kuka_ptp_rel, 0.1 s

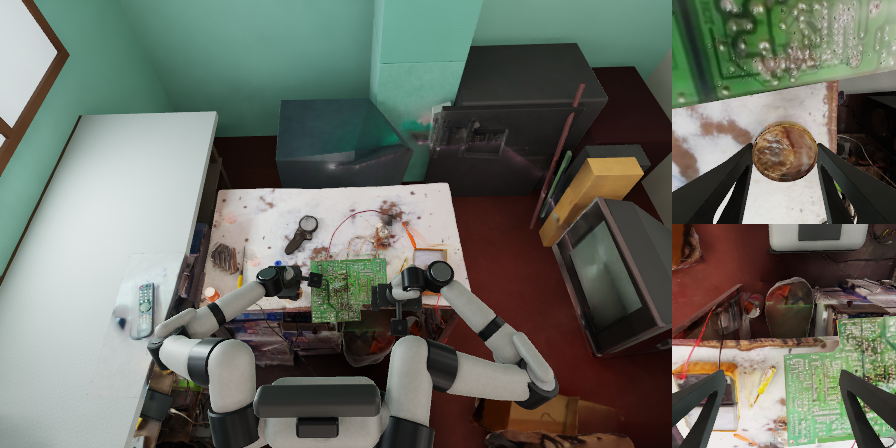R joints -3 73 -5 -141 -24 -50 -91, 313 -180 160, 2 1 -100, 2 100 1, 89. L joints -31 46 -56 -110 -23 41 -65, 412 122 37, -1 -14 -99, -100 7 0, 49. Camera -83 -45 1239, 53 2 -85, 0 -100 -3

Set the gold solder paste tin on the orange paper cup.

L: PTP_REL {A1 0.05, A2 -0.15, A3 0.00, A4 0.14, A5 -0.02, A6 -0.02, A7 0.00}
L: GRIP(7.0)
